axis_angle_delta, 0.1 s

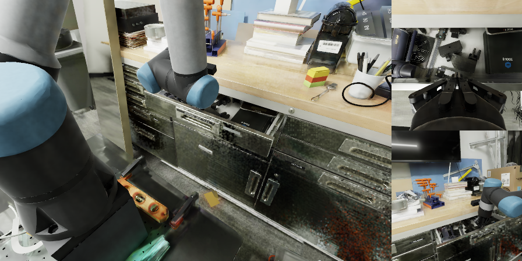R 491 84 -76, 31 2 -95, 6 -100 0, 1. Camera -11 -295 339, 60 48 -64, 62 -79 -1

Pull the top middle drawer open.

position: -6.8 -0.6 0.1; rotation: -0.09 1.00 0.00 9.4; gripper: 0.0
